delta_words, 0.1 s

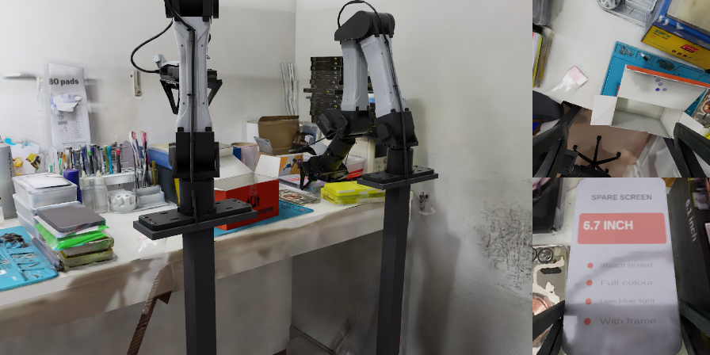R 148 343 1436, -37 79 49, 80 1 60, 97. L -178 96 1174, -12 99 7, 53 1 85, 98. Camera 375, 0 22 98, 100 0 0

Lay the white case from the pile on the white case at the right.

R right 2 up 16 near 3 tipnear 1 tipright 1 open 1 L tipaway 0 open 1
